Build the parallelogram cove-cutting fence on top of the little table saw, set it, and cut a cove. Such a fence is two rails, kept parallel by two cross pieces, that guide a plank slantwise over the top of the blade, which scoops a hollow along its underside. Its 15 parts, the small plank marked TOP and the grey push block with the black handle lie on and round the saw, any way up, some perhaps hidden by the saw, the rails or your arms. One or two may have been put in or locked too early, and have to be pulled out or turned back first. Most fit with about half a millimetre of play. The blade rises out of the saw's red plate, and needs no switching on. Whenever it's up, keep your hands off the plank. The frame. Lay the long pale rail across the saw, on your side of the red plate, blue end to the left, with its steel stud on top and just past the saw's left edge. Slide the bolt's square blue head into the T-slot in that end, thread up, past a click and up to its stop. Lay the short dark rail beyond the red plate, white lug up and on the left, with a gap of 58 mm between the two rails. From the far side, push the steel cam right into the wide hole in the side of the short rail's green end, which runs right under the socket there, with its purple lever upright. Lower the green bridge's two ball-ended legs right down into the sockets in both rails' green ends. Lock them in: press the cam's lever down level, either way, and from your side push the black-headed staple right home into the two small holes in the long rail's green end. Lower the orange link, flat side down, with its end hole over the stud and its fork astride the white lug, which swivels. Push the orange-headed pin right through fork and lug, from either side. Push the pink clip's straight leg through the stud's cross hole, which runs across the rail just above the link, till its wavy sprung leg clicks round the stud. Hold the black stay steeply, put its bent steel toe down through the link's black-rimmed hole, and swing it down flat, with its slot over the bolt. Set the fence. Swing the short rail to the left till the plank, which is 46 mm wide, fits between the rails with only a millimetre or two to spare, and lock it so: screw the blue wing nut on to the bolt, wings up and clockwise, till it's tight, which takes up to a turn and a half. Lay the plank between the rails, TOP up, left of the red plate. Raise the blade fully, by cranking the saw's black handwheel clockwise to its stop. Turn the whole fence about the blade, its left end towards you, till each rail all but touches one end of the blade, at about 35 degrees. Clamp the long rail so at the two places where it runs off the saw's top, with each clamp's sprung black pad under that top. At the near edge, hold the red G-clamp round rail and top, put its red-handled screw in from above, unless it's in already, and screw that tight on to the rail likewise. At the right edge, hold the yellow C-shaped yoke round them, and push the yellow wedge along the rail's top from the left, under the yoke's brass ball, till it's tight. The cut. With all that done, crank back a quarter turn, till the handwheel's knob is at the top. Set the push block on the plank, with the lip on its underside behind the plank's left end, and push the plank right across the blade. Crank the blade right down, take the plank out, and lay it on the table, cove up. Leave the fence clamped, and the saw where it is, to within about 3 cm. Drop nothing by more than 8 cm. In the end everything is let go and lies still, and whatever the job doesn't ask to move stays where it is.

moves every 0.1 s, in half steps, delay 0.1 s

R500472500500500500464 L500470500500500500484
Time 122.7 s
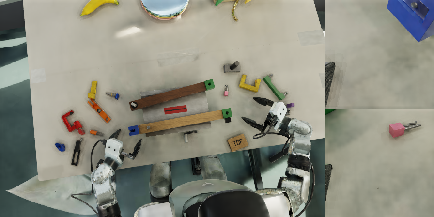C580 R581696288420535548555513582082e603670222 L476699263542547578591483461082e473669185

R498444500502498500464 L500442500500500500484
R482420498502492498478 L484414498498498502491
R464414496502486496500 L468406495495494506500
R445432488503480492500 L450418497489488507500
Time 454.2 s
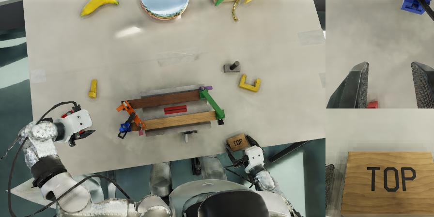C580 R572704259466548581592500539079e601655187 L450669268545587520541500409031e457623224

R502504502
hold
hold
hold
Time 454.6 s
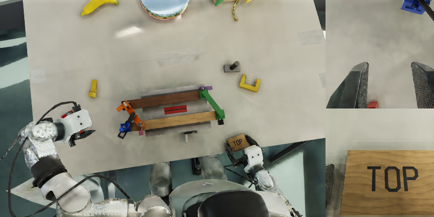C580 R572705259466549581592500538079e601656188 L450669268545587520541500409031e457623224

R502500502500500498460
R502500500500500498460
R500500500500500500460
R500500500500500500460
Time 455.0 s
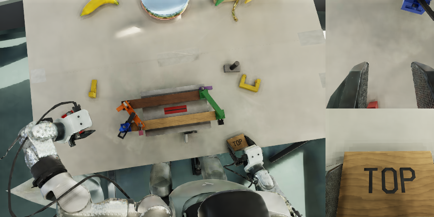C580 R572705259467549581592500538064e601656188 L450669268545587520541500409031e457623224

R500500500500500500460
R500500500500500500460
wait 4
R505480511500502500490
R512462521500504500490
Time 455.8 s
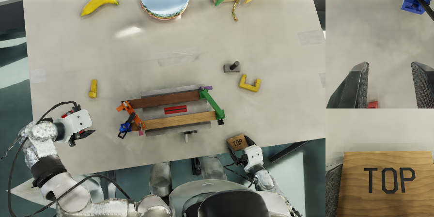C580 R572705260467549581592500538064e602656188 L450669268545587520541500409031e457623224

R523466547500512502490
R531484566500518502490
R530496562500516502490
R534504558498516502490
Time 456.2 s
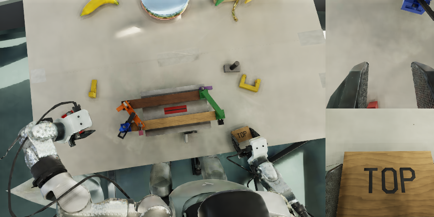C580 R575700268471548583594499533064e604657192 L450669268545587520541500409031e457623224

R538506556498516502490
R536506556498516502490
R526504535498512500490
R523504529498510500490
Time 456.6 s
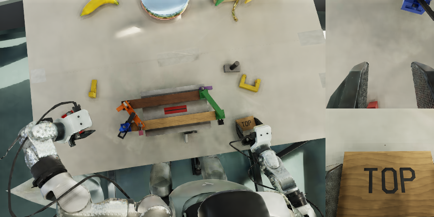C580 R580701277478549584597500526064e605662199 L450669268545587520541500409031e457623224

R521498530500510500490
R521498532500510500490
R517498526500508500490
R516498524500506500490
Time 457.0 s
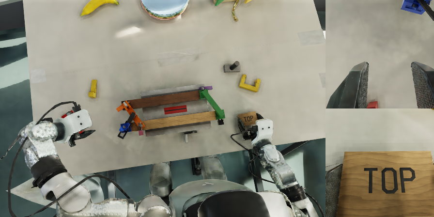C580 R583702282482550585598500521064e605664202 L450669268545587521541500409031e457623224

R516496522
R516494522502506500490
R514494522502506500490
R514494522502506502490
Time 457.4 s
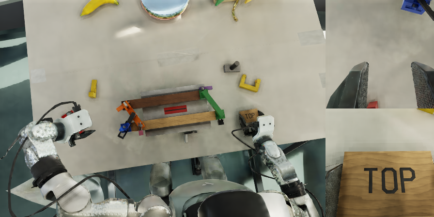C580 R584702285484550585598500519064e605665205 L450669268545587521541500409031e457623224

R510494515
R509494511
R505492509
R505490509
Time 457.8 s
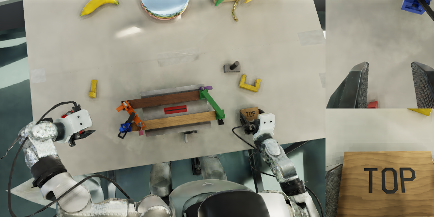C580 R585703286485551585598500518064e605665206 L450669268545587521541500409031e457623224

R505490509
R505490509
R503492506
R504496504
R502498502
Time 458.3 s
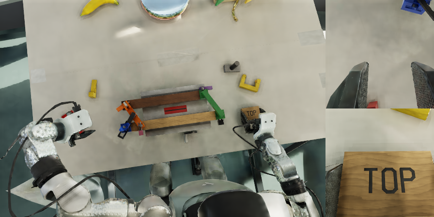C580 R585702287485550585599501517064e605665206 L450669268545587521541500409031e457623224

hold
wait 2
R500504500
R500510502
R500516502
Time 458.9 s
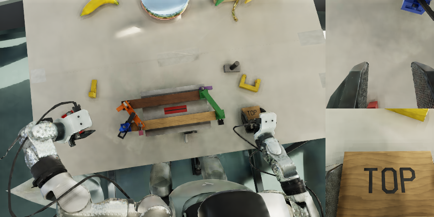C580 R586702287486550586599501516064e605666206 L450669268545587521541500409031e457623224

R498518500
R498516498
R498514498
R496510498
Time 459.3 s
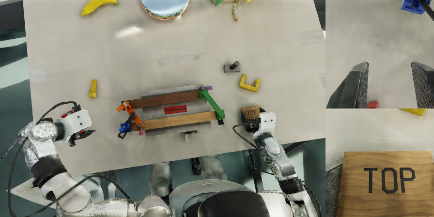C580 R587704287486550586599501515064e605666207 L450669268545587521541500409031e457623224

R496506498
R496504500
R496504500
R496504500
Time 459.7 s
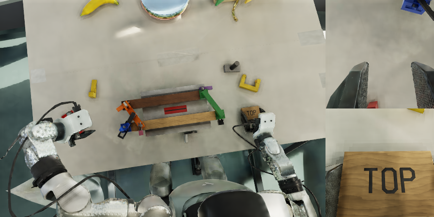C580 R587705287486550586599501515064e604667207 L450669268545587521541500409031e457623224

R496502498
R496502498
R496502498
R498502498
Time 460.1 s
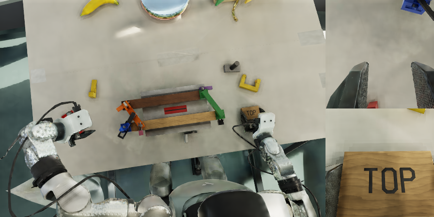C580 R586705287486550586599500516064e604667207 L450669268545587521541500409031e457623224

hold
hold
hold
R498502498500500500514
R500502498500500500512
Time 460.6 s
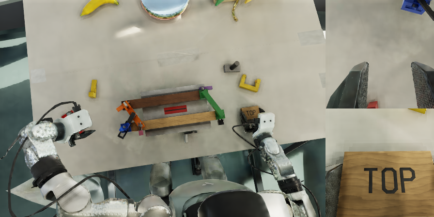C580 R586705287486549586599500516064e604667207 L450669268545587521541500409031e457623224

R500502500500500500509
hold
R502498502
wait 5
R503476488500500500505
R505452474500500500505
